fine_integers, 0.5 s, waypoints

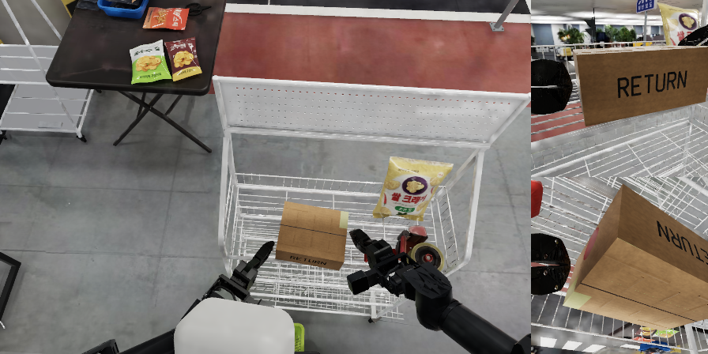R 467 -301 87, 70 35 -62, 56 27 78, 0. L 429 -50 78, 79 -53 -31, -26 17 -95, 0. Camera 60 -40 1218, 47 1 -88, 2 -100 0
46653,-30120,8700,13110,21070,10226,0,42868,-4983,7844,-10267,19219,-13925,0

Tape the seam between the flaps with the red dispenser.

47505,-30905,10816,16505,18431,10709,4717,42271,-3662,9092,-13093,19172,-15180,0
